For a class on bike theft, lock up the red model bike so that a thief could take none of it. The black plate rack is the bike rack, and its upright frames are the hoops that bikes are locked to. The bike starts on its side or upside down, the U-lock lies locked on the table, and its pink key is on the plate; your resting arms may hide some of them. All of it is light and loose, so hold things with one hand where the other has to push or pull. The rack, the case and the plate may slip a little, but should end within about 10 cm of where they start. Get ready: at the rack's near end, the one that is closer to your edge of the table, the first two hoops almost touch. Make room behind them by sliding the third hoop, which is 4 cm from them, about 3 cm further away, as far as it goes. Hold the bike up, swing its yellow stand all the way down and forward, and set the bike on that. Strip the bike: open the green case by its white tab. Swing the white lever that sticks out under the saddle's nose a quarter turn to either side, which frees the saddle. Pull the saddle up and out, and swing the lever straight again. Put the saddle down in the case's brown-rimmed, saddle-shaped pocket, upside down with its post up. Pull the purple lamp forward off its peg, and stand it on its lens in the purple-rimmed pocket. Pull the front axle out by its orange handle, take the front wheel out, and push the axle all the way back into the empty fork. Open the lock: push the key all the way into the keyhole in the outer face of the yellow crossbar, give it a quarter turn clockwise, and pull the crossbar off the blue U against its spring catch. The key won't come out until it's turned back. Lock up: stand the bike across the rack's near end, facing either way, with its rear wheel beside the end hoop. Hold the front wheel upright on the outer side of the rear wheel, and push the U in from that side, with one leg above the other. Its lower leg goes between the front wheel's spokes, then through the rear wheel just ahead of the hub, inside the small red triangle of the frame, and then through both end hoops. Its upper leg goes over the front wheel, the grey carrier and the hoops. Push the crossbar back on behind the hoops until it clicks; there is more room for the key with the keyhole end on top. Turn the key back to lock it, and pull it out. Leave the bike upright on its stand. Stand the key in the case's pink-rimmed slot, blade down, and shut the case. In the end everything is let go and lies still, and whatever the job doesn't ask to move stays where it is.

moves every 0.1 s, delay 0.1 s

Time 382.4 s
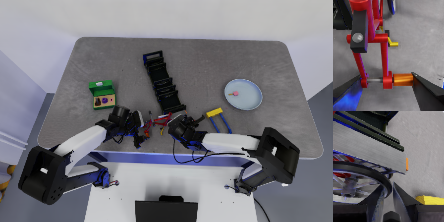C563 R521696342504559581578448534008 L474702326561577520532500405058

L500499500500500500487
hold
hold
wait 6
L500500500500500500514
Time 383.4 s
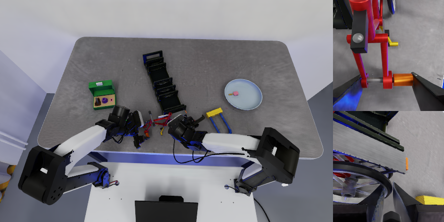C563 R521696342504559581578448534008 L474702326560577520532500405058

L500500500500500500506
hold
hold
hold
